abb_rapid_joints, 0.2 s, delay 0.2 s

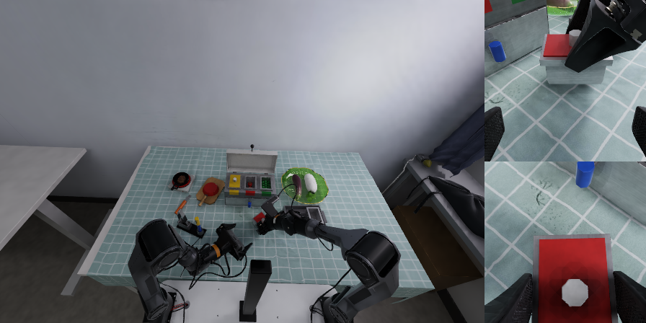R joints 35 95 -45 8 9 -12, 302 -65 71, 43 35 -83, 64 -77 1, 60. L joints -49 101 -13 0 -61 0, 233 31 76, 61 -69 -38, -75 -66 -2, 99. Camera -110 38 865, 70 0 -71, 2 -100 2
T_ROB_R: MoveAbsJ [35.4,95.1,-44.6,8.5,9.2,-11.5], vmax, fine, tool0;
T_ROB_R: g_MoveTo 60.0;
T_ROB_L: MoveAbsJ [-48.5,101.4,-13.5,0.3,-61.4,-0.3], vmax, fine, tool0;
T_ROB_L: g_MoveTo 99.5;

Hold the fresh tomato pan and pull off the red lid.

T_ROB_R: MoveAbsJ [35.3,97.7,-43.3,14.2,5.9,-17.2], vmax, fine, tool0;
T_ROB_R: g_MoveTo 53.6;
T_ROB_L: MoveAbsJ [-49.1,101.9,-13.2,1.0,-62.7,-1.1], vmax, fine, tool0;
T_ROB_L: g_MoveTo 99.8;
